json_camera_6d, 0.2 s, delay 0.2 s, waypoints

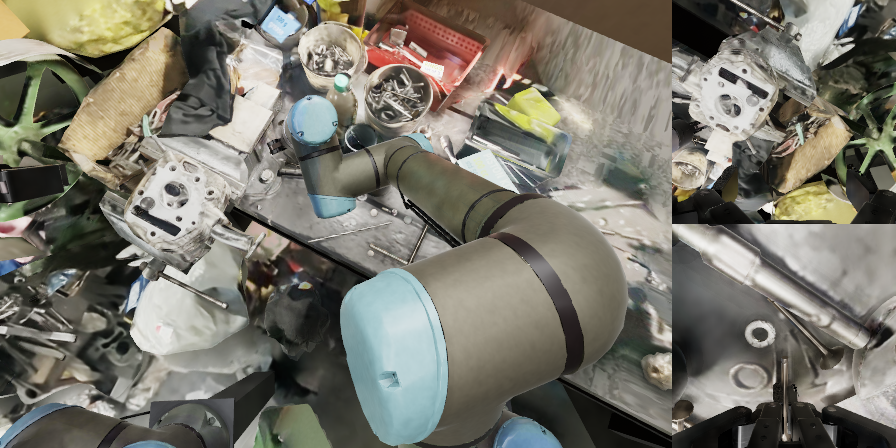R -102 -195 880, -23 -11 97, -88 44 -16, 5. L -341 -51 409, -5 -23 97, -100 5 -4, 87. Camera 815, 3 -28 -96
{"right": {"position": [-0.102, -0.195, 0.880], "rotation": [0.409, 0.890, 0.200, -0.884, 0.441, -0.155], "gripper": 0.005}, "left": {"position": [-0.341, -0.051, 0.409], "rotation": [0.044, 0.972, 0.232, -0.998, 0.055, -0.038], "gripper": 0.087}}

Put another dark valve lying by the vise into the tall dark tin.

{"right": {"position": [-0.087, -0.193, 0.817], "rotation": [0.410, 0.893, 0.186, -0.885, 0.438, -0.156], "gripper": 0.000}, "left": {"position": [-0.341, -0.051, 0.409], "rotation": [0.044, 0.972, 0.232, -0.998, 0.055, -0.038], "gripper": 0.087}}
